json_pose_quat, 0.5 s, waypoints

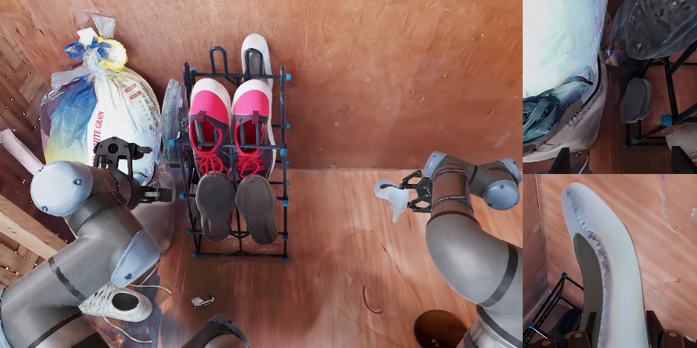R 561 -431 123, 6 80 -60, -81 -32 -49, 47. L 378 272 411, 48 -1 -88, -1 -100 1, 88. Camera -3 0 1065, 56 1 -83, 3 -100 0
{"right": {"position": [0.561, -0.431, 0.123], "rotation": [0.407, -0.791, 0.419, 0.181], "gripper": 0.047}, "left": {"position": [0.378, 0.272, 0.411], "rotation": [0.007, 0.969, -0.001, 0.245], "gripper": 0.088}}

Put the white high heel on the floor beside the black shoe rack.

{"right": {"position": [0.578, -0.405, 0.069], "rotation": [0.488, -0.815, 0.293, 0.108], "gripper": 0.008}}
